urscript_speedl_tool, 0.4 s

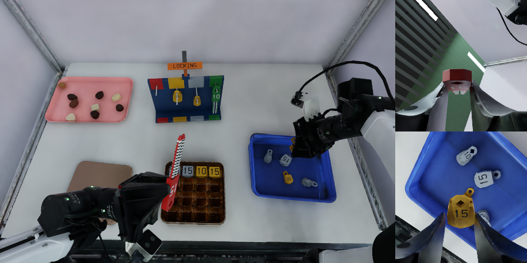R 284 590 279, -40 88 27, 82 20 54, 31. L -48 381 105, 92 -35 -16, 37 69 62, 26. Camera 737, 0 87 49, 100 0 0

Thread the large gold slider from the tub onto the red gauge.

speedl(in_tool([0.083, -0.133, -0.064, 0.21, 0.30, 0.09]), a=5) # right
rq_move(255) # right
speedl(in_tool([0.000, 0.000, 0.000, 0.00, 0.00, 0.00]), a=5) # left
rq_move(255) # left
